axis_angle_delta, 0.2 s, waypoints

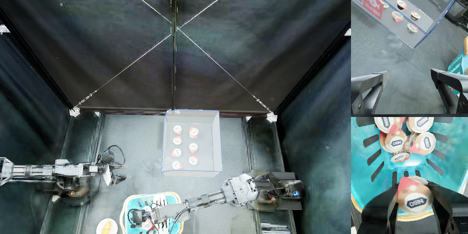R -137 24 136, 9 1 -100, 99 13 9, 31. L 49 215 115, 15 -83 -53, -79 -43 44, 62. Camera -221 -13 1238, 46 0 -89, 3 -100 1

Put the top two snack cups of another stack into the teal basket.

right position: 0.6 -0.8 -4.9; rotation: -0.86 -0.18 -0.48 0.3; gripper: 2.4
left position: 0.0 0.0 0.0; rotation: 0.42 -0.78 -0.46 0.1
